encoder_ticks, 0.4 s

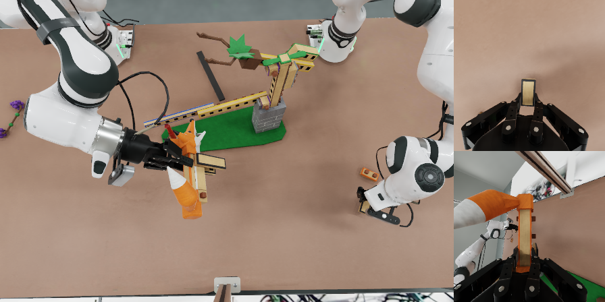R joints -8 25 39 -93 44 139 -6, 655 -88 372, 15 79 -60, 12 -61 -78, 31. L joints 15 46 -20 -87 22 130 11, 710 528 43, 0 2 -100, -40 -91 -2, 32. Camera 867 30 1046, -34 -1 -94, 2 100 -2
1960,2332,2489,990,2545,3633,1977,31,2215,2571,1820,1060,2294,3523,2172,32

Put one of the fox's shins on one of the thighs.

1960,2332,2489,990,2545,3633,1977,0,2304,2428,1782,839,2281,3591,2246,0
